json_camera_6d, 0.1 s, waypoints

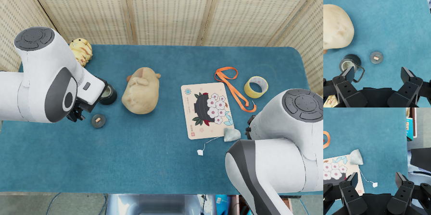R 277 119 647, 11 38 92, -9 92 -37, 70. L -236 -6 676, -2 37 93, -43 84 -34, 85. Camera 879, 1 -37 -93
{"right": {"position": [0.277, 0.119, 0.647], "rotation": [0.989, 0.040, -0.140, -0.090, 0.924, -0.372], "gripper": 0.070}, "left": {"position": [-0.236, -0.006, 0.676], "rotation": [0.903, 0.406, -0.140, -0.430, 0.836, -0.342], "gripper": 0.085}}

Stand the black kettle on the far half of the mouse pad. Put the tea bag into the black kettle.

{"right": {"position": [0.276, 0.116, 0.665], "rotation": [0.993, 0.044, -0.110, -0.082, 0.925, -0.371], "gripper": 0.070}, "left": {"position": [-0.240, -0.035, 0.703], "rotation": [0.867, 0.465, -0.179, -0.498, 0.801, -0.332], "gripper": 0.085}}
